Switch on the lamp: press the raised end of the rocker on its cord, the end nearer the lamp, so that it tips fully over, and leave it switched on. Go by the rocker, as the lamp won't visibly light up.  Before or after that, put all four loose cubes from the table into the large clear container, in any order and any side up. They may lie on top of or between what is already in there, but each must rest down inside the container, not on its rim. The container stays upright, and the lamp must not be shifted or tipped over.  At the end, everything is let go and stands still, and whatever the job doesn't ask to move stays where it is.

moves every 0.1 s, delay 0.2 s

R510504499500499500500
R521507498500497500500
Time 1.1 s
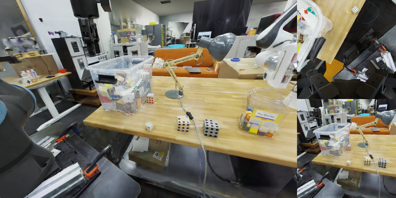C529 R454512364495600499521500402085

R541515496500493500500
R554520494500490500500
R566526492500487500500
R568528492500485500500
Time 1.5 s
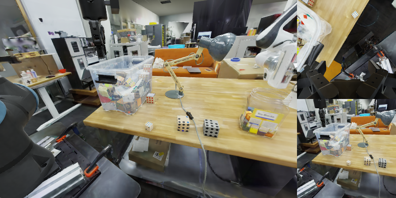C529 R463515364495600499527501404085

R569530492500483500500
R569531492501482499500
R569532492501480499500
R568532492501479499500
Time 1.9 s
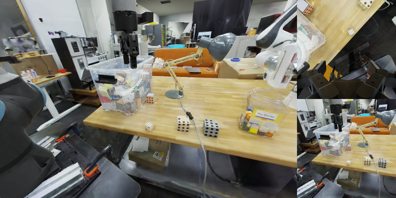C529 R488525361496600499545501411085

R567533492500479500500
R567534492500479500500
R567536492500479500500
R566536492500479499500
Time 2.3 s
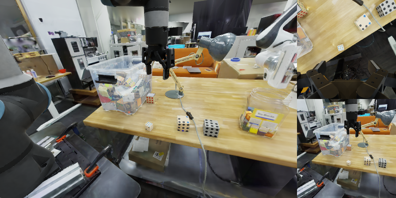C529 R513536359498600499567501426085

R566538492500479499500
R565539492500479500500
R564542492501481500500
R562542492501482500500
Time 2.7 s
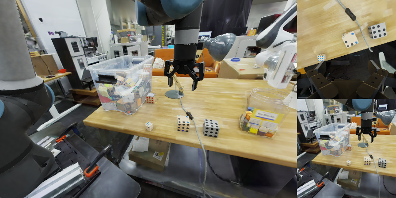C529 R537549356499600499585500447085

R560546492501484500500
R558548493500485500500
R549550494500489500500
R541549494500491500500
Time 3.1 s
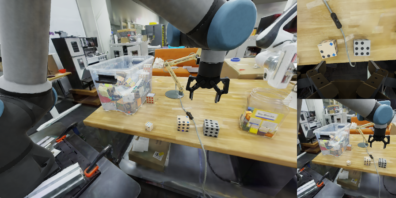C529 R560564354500600500594500467085

R525542495500496500500
R514533497
R503518498
R500509498
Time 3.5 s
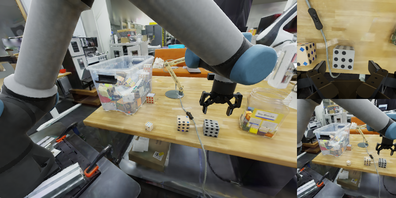C529 R574580353501600500597499477085

R499503498
R499503499
R499503499
R499502499
hold
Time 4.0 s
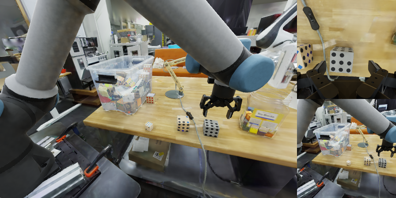C529 R575583353501600500597499476085

hold
R493505498500503501500
R487509496500506501500
R488524496500508500500
R494535498500507500500
R499537500500504500500
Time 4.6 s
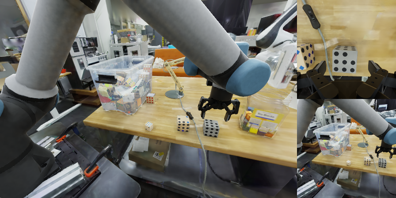C529 R572586352499600500596500472085

R499529500
R499513500500500499460
R499502500500500500460
R500494500500500500460
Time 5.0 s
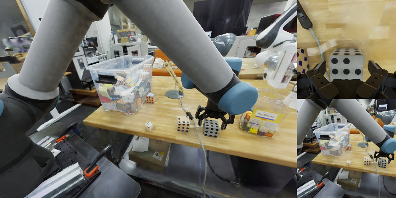C529 R571598351500600500595500467084

R501491500500500500460
R501492500500500499460
R501494500500500499460
R501496500500500499460
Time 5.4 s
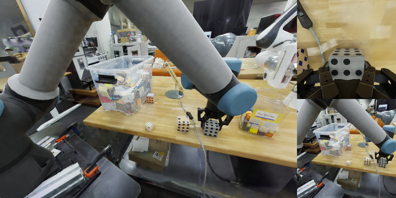C529 R570597351499600500595501467054

R501496501
R501496501
R501496500
R501497500
R501498501
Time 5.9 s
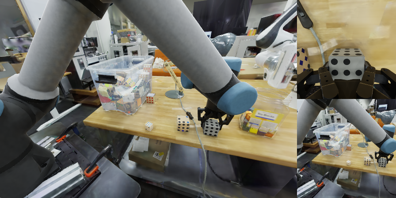C529 R570597351500600500595500467054

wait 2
R500488501
R499477501
R493456506
R487444511
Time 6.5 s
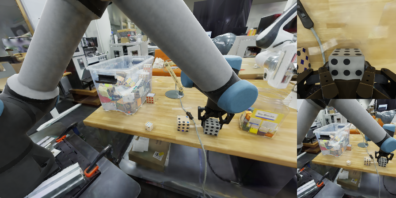C529 R570594351500600500595500467054

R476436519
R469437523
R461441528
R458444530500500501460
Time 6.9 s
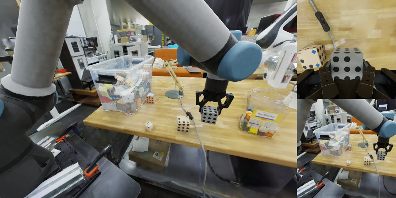C529 R565574355500600500594500467050

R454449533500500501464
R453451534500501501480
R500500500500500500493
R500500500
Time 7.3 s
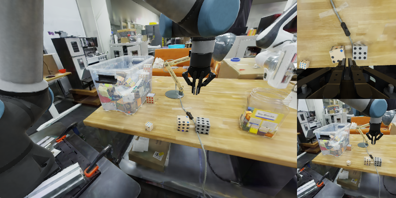C529 R550554366500600500594500467004

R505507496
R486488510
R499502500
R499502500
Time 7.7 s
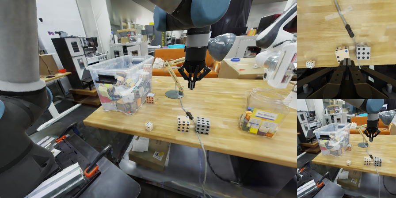C529 R548551368501600500594499467001

R504510496500510500540
R509517493500520501540
R512522490500531501540
R512522490500535501540
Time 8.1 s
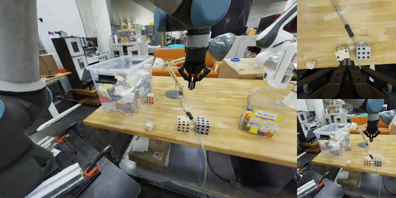C529 R549552367501600500592499461008

R512521490500538500540
R512521490500538500540
R511520490500538501531
R510520490500538501518
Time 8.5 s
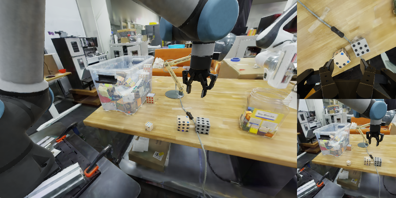C529 R553559364500600500567500426060

R510520491500538501505
R511520491500537500500
R511522491501538500500
R511523490501538500500
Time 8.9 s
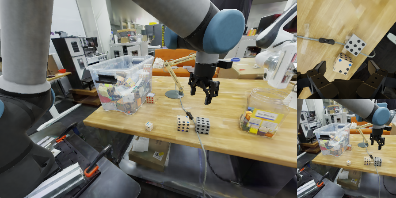C529 R557564361500600500530500405085

R511529490500535501500
R512534490500531501500
R509534492500519501500
R506530494500508500500
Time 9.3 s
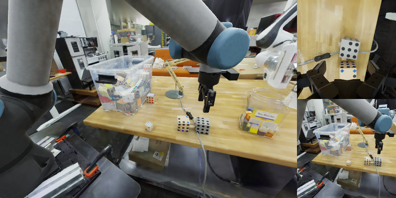C529 R561573358500600500479500402085

R502519497
R501511498
R499504499
R499504499
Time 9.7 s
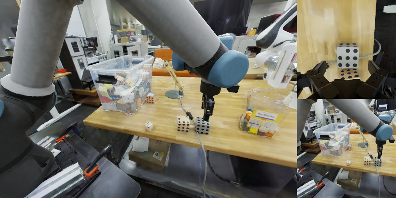C529 R563581356501600500468500405085

R499504499
R500503499
hold
hold
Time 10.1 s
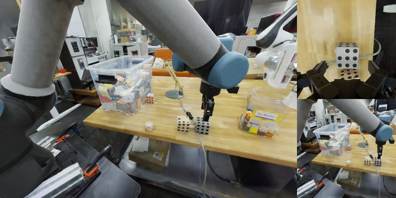C529 R563582356500600500468500405085

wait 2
R500510500
R501520499500501500500
R501533499
R500539499
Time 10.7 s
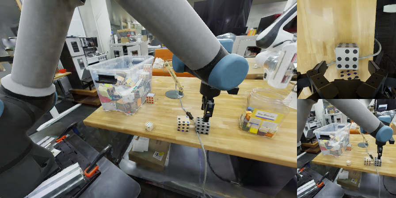C529 R563584356500600500468500405085

R499535500
R499527500
R499511500500501500460
R499502500500501500460
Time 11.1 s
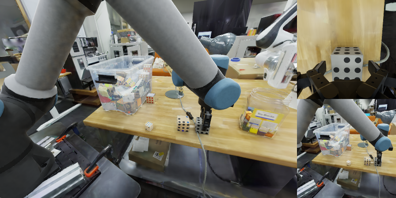C529 R563596356500600500468500405085

R499494500500501500460
R500492500500500500460
R500492500500500500460
R501495500500500500460
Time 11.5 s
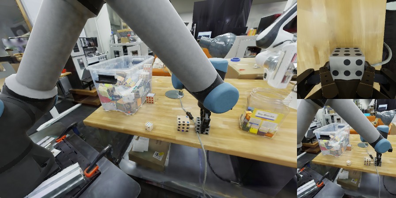C529 R563598356500600500467500406053

R501496500500500500460
R502496500
R501496500
R502496501
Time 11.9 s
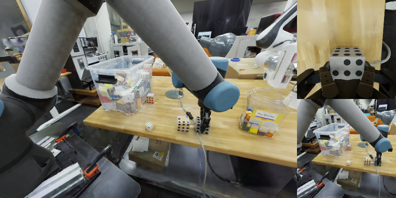C529 R563597356499600500467500406053

R501497501
hold
hold
hold
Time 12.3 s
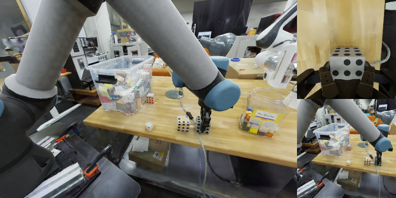C529 R563597356500600500467500406053

hold
R500487501
R500475501
R497452506500499500490
R494438512500497500490
R486428523501491499490
R481429530501487499490
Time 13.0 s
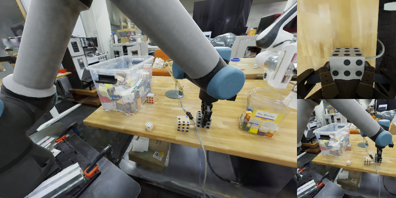C529 R562585357499600500467500406053

R472434538500482499490
R467439541500480500490
R459446544500477500490
R456449545500476500490
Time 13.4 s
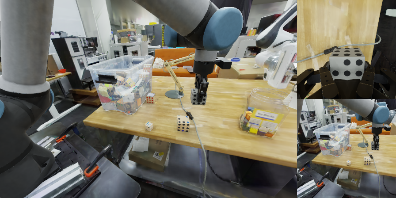C529 R555560367500600500484500401053

R452452546500474500490
R450454546500473500490
R447457545500472500490
R445459544500472499490
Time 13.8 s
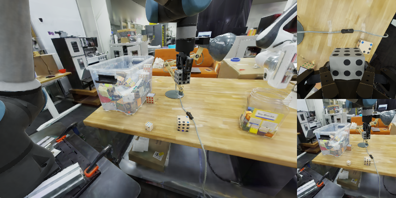C529 R539542383499600500514500401053

R443462543500472500490
R441464542500472500490
R439467542500472500490
R437470541500472499490
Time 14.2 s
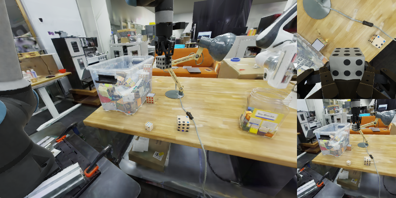C529 R518527399499600500548500412053

R434476541500473500490
R432481540500474500490
R431493539500476500490
R431502537500478500490
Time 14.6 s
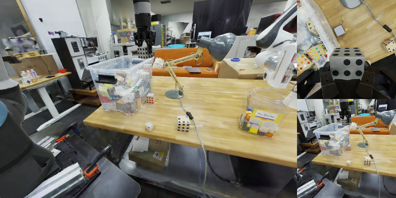C529 R495517414499600500575500433053

R439523531500481500490
R446537526500483500490
R461558518500488500490
R470568514500491500490
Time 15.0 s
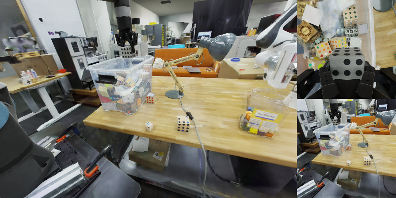C529 R472520426499600500590501455053

R484566507500495500490
R490555504
R497537501
R497528500
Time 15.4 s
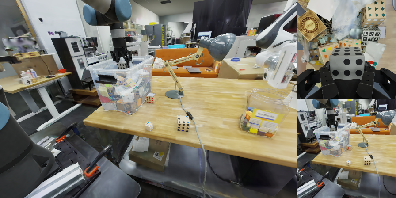C529 R462539431500600500594500465053

R498515500
R498509499
R499505500
R499504500
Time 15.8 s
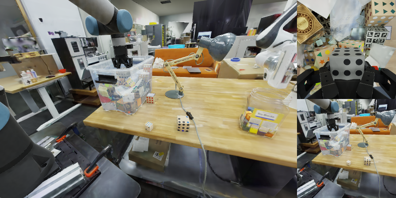C529 R462549431500600501594500465053

R499504500
R499503500
R499503500
R499502500
hold
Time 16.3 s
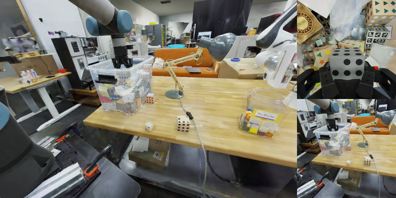C529 R462550431500600500594500465053

hold
hold
R500500500500500500519
R500500500500500500519
R501489499500500500519
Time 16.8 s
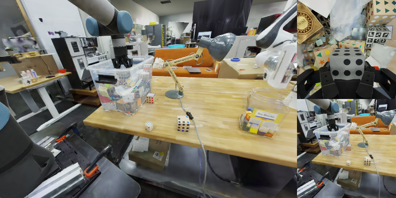C529 R462550431500600500594500465053

R503478498500500500513
R515459492500500500514
R528449487500501500513
R545447477500500500513
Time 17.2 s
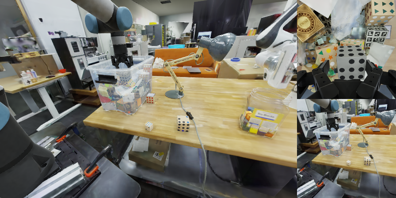C529 R462546431499600500594501466071

R554454472
R562467464501498499500
R564476462501498499500
R565489457501497499500
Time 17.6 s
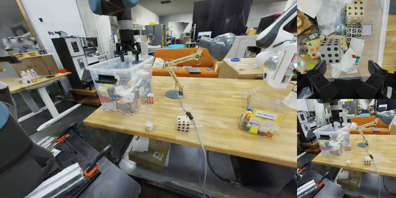C529 R477530422499600499594501466084

R565496456500497500500
R563508453500497500500
R560515453500497500500
R556526452500497499500
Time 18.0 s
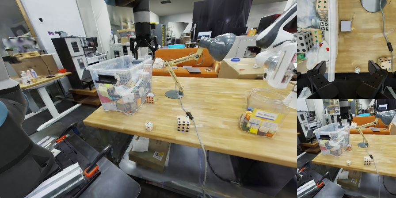C529 R500527408499600500595501470084

R553532453500497499500
R548540453500497500500
R545544453500497500500
R539550454
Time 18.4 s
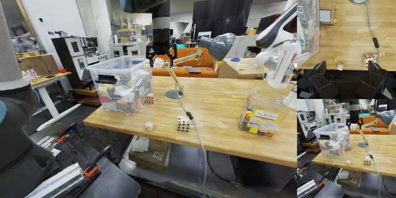C529 R520536391500600500597500474084

R535554456500498500500
R529558458500498500500
R526561460500497500500
R520560465
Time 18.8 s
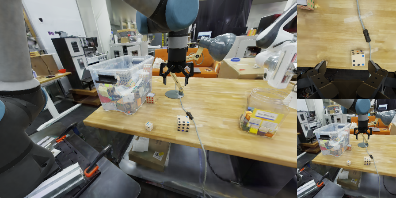C529 R534554375500600500597500478084

R516558469
R509545479
R505534486
R502516494
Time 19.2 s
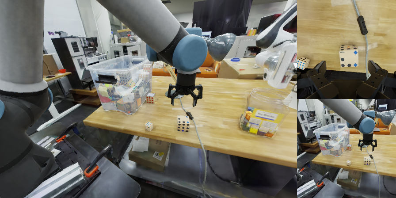C529 R541575364500600500598500480084

R501507496
R501500498
R501500498
R501500498
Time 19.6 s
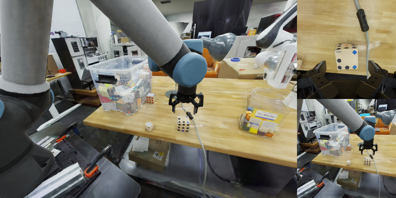C529 R541582361500600500598500480084

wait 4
R499510499500497500500
R499520499500496500500
R499534499500496500500
R499540499500497500500
R499536499
R499527499
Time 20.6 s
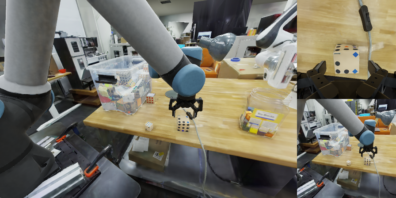C529 R541590361500600500599500484084

R499511500500500501460
R499502500500500501460
R500494500500500500460
R501492500500500499460
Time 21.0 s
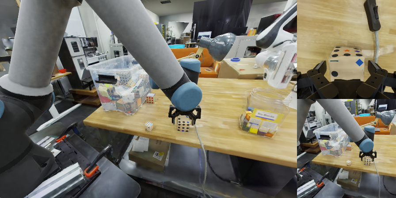C529 R541598361499600500599501485076

R501493500500500499460
R501495501500500500460
R500497501500500500460
R501497501
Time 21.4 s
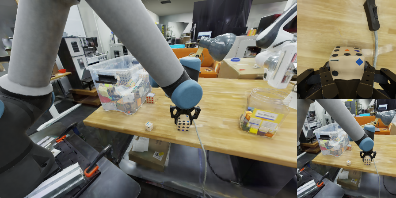C529 R541597361499600500599501485053

R501498501
R501497501
R501498501
hold
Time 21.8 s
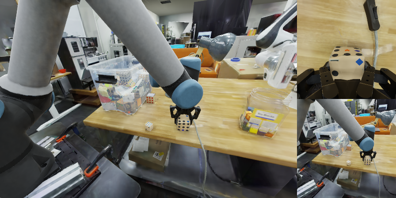C529 R541597361499600500599501485053

hold
hold
R499488501
R499476501
R495454506
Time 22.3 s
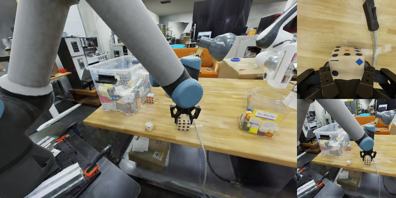C529 R541596361499600500599501485053

R492441511
R485431521500501500490
R481431526500502500490
R476433532500503499490
